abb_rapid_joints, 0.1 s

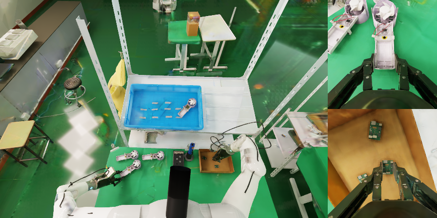R joints 102 -50 -78 27 -81 -70 7, 474 -369 23, 16 20 -97, 90 -42 6, 22. L joints -49 25 42 -34 35 72 30, 356 343 24, 46 -58 -67, -79 -62 0, 41. Camera -78 49 1335, 63 -1 -78, -1 -100 1
T_ROB_R: MoveAbsJ [101.7,-49.7,-78.0,27.2,-81.2,-70.0,6.7], vmax, fine, tool0;
T_ROB_R: g_MoveTo 21.7;
T_ROB_L: MoveAbsJ [-49.3,25.1,42.2,-33.8,34.8,72.1,30.4], vmax, fine, tool0;
T_ROB_L: g_MoveTo 40.6;

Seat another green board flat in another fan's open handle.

T_ROB_R: MoveAbsJ [105.6,-48.2,-78.8,29.1,-81.8,-74.1,8.4], vmax, fine, tool0;
T_ROB_R: g_MoveTo 11.1;
T_ROB_L: MoveAbsJ [-46.4,20.8,41.5,-43.0,33.1,68.2,26.7], vmax, fine, tool0;
T_ROB_L: g_MoveTo 0.0;
